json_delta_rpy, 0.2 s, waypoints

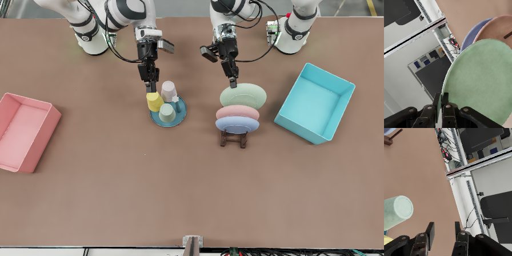R 422 -153 252, 90 7 -43, 44 -26 86, 32. L 412 168 268, 96 15 -24, -28 49 -82, 5. Camera 866 22 1032, -34 -2 -94, -1 100 -2

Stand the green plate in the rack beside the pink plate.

{"right": {"position": {"x": 0.1, "y": 0.1, "z": 0.2}, "rotation": {"roll": 0.1, "pitch": 0.1, "yaw": 0.0}}, "left": {"position": {"x": 5.3, "y": -2.7, "z": -11.6}, "rotation": {"roll": 0.7, "pitch": -1.0, "yaw": -0.8}, "grip": 0.00}}
